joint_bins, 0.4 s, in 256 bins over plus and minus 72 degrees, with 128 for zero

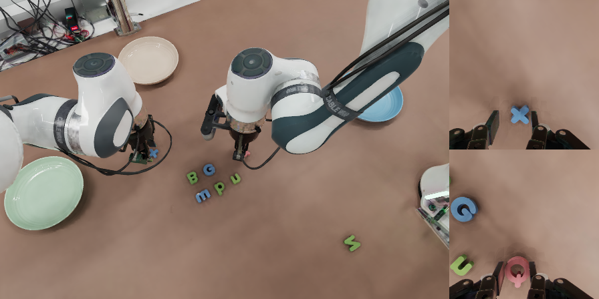R joints 28 27 20 -124 -18 148 14, 361 -102 30, -1 -1 -100, 74 -68 0, 31. L joints -33 34 -7 -110 3 144 -96, 480 124 29, -2 0 -100, 82 -57 -2, 39. Camera 89 106 759, 37 -21 -91, -48 -88 1

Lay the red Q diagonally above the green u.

128 128 128 128 128 128 128 1 128 128 128 128 128 128 128 120
